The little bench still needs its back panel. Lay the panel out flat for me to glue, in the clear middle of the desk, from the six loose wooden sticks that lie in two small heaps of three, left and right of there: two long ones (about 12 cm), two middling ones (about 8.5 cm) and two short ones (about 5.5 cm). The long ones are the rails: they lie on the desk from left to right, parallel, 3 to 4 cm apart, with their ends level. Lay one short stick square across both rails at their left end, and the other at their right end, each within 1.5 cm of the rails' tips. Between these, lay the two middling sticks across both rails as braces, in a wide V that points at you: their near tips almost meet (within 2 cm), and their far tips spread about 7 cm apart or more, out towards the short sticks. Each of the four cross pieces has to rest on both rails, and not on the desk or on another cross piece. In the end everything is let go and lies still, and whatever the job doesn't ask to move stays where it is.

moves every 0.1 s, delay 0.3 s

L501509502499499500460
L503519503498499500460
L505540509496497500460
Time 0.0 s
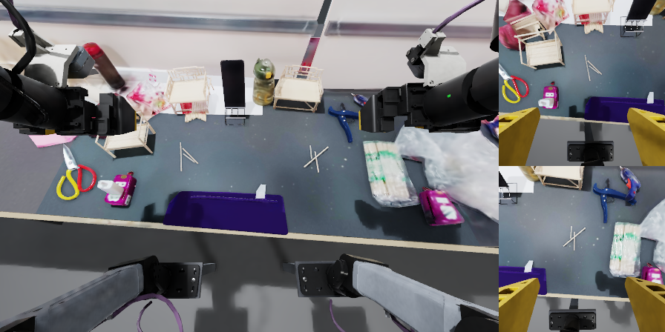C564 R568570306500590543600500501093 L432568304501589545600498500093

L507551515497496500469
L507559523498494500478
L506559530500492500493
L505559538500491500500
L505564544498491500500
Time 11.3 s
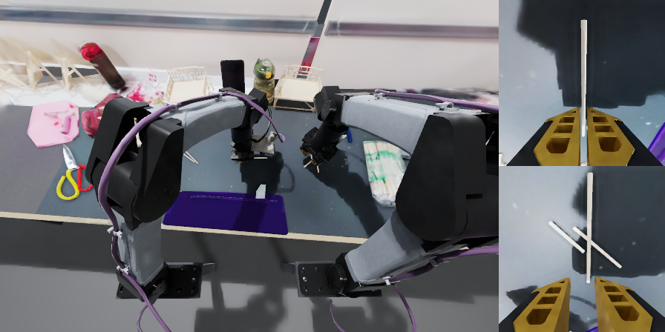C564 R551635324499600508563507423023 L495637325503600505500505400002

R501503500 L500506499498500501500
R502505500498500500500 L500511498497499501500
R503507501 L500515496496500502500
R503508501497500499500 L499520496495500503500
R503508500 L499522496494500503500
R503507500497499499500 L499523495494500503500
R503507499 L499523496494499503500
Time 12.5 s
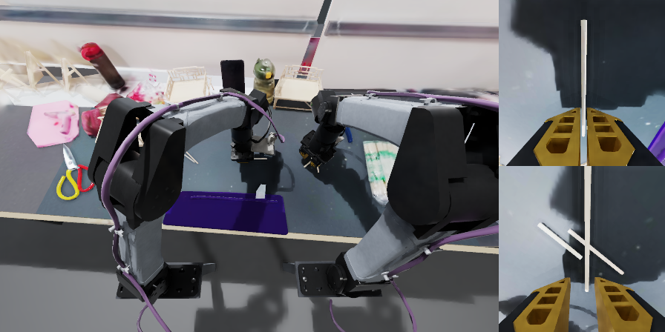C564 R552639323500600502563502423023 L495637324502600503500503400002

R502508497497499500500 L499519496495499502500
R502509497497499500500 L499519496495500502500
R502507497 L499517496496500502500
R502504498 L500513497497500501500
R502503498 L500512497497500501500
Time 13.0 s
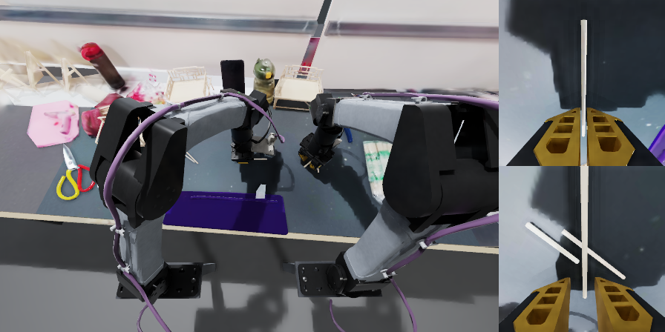C564 R552642322500600499563499423023 L495639324501600502500502400002

R502504498 L500512497497500501500
R502504498 L500512497497500501500
R502504498 L500512497497499501500
R502503498 L500512497497500501500
R502503498 L500511497
R501503498 L500509498
R501504498 L501509498
R501503499 L501509498
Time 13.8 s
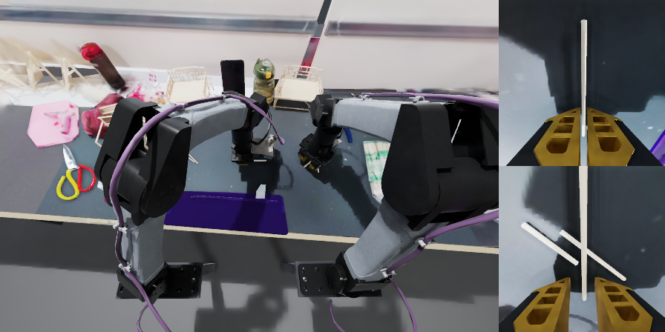C564 R552642322500600499563499423023 L495640324500600501500501400002

R501503498 L501509498
R501504498 L501508498
R501503498 L501508498
R501503498 L501507498
R501504498 L501505499
R501503498 L501505499
R501503498 L501505499
R501503498 L501505499
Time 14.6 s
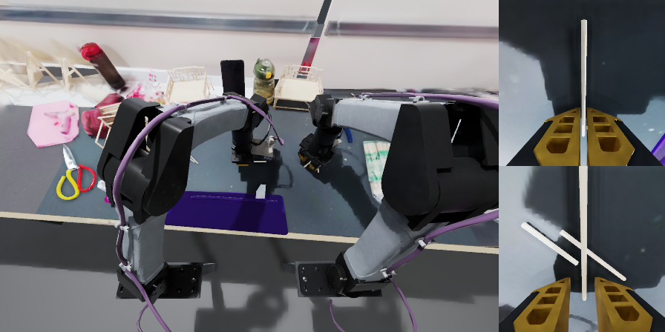C564 R552642322500600499563499423023 L494641324500600500500500400002

R501503498 L501505499
R501503498 L501505499
R501503498 L501504499
R501503498 L501502500
R501503499
R501503498
R501503498
R501503498499501500494 L501500501500500500522
R501503498499501500494 L501500501500499500522
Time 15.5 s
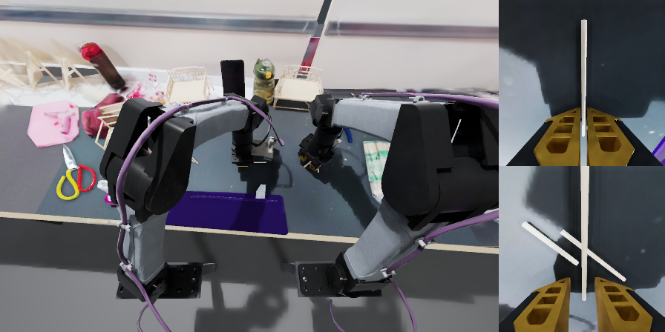C564 R552642322500600499564499423023 L494642323500600499500499400002

R501503498499501500489 L501500500500499500514
R501503497498501500490
R502503497498501500492
R502503496498501500495
R502503496498501500495
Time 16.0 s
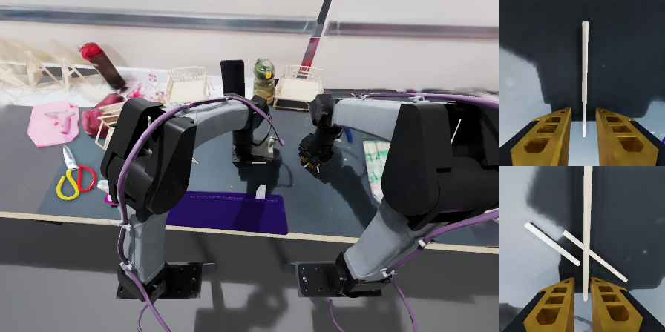C564 R552642323500600499564500423011 L495642323500600499500499400023

R502503496
R502503496
R502503496
R502486501504501500504 L501484504504500498500
R501468507510501500500 L503469507508500496500
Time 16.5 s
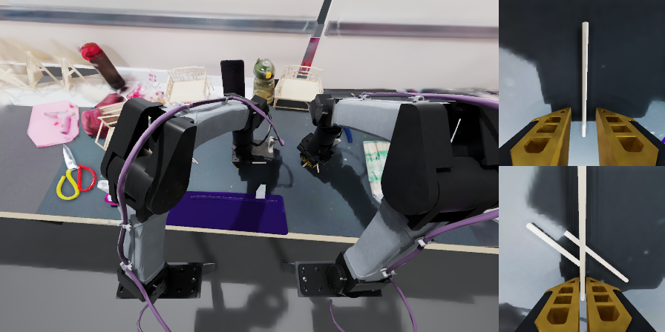C564 R552642323499600499564500423003 L495642323500600499500499400023

R498459509513495500500 L499460510510494494500
R494450512516489500500 L495452512512489493500
R484457512513474499500 L483458514510475493500
R476469510509462497500 L471470513507464494500
R464478511507449495500 L455484514503451494500
R458480513506441495500 L446490515501443494500
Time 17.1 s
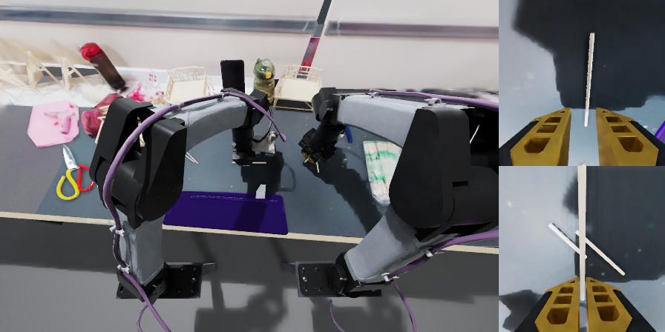C564 R551636325499600507568506427003 L496636325503600505505505400023

R456483514506437494500 L446489518503439494500
R456488514504435494500 L447485520505437493500
R456491511503435493500 L448484520506437493500
R456490511503434494500 L447484520506436494500
R455489511504434494500 L447485520506436494500
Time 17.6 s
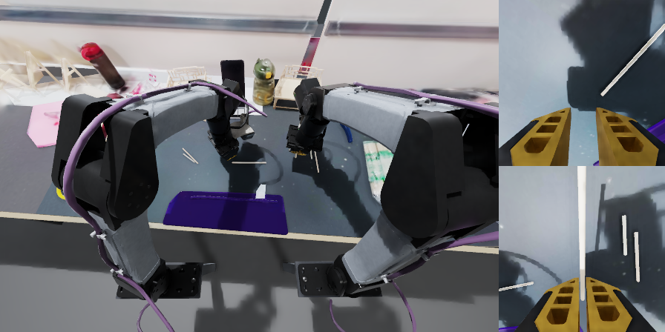C564 R538632328497599510598504482003 L479634328502600505562502422023

R455488511504433494500 L447486520506436494500
R456491510504433494500 L448488520506436495500
R458494509503433494500 L449489520506436495500
R464498506502434495500 L455494519505438496500
R468501505500435495500 L460499518503439496500
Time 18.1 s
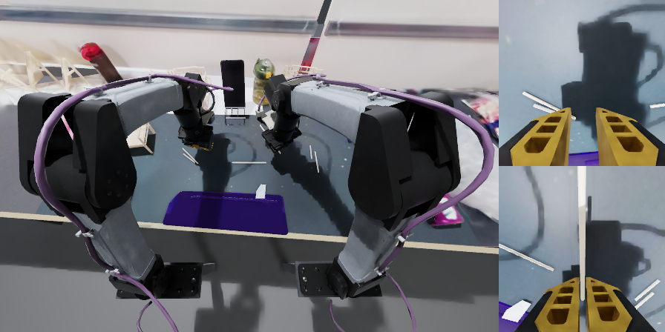C564 R521632332497600509581497559003 L458633333501600505599499489023

R475503502499446496500 L470507514500450497500
R480503500499457497500 L478512509498460498500
R487500498499472498500 L486510504498474499500
R491497498500484500500 L491506502499485500500
R492493500501491501500 L492501502501492501500
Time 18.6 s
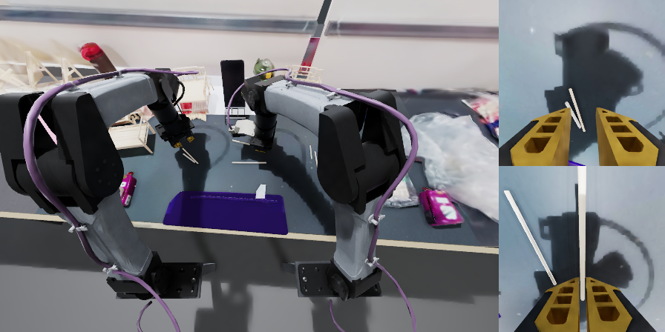C564 R509636334498600505519496598003 L443634338501600506582496557023

R492492501501495502500 L492499502501495501500
R492492501501497502500 L492499502501497501500
R492492501501498502500 L492499502501497501500
R492491501 L492499502
R492490501502499502500 L492499502
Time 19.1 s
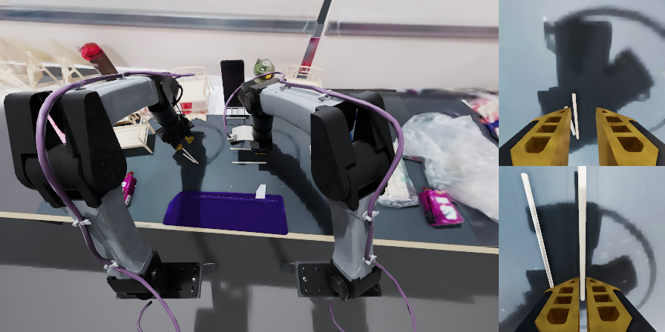C564 R509638333499600502502498600003 L443637338501600504572497569023

R492490501502499502500 L492499502
R492490501502499502500 L492499502
R492490501502499502500 L492499502
R492490501502499502500 L494499502
R492490501502499502500 L497499502
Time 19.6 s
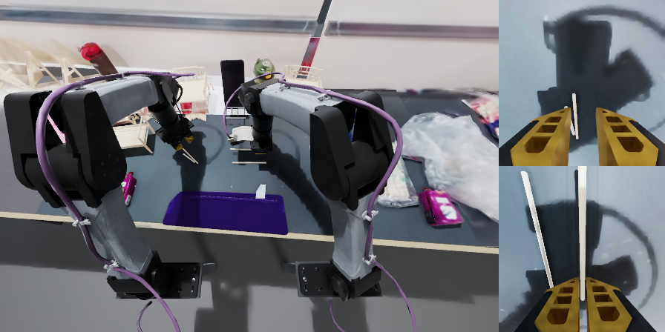C564 R509639333500600502501498600003 L442637338501600504571497570023

R494491501 L498499502
R497493501 L498499502
R498494501 L498499502
R499493501 L499499502
R499493501 L499499502
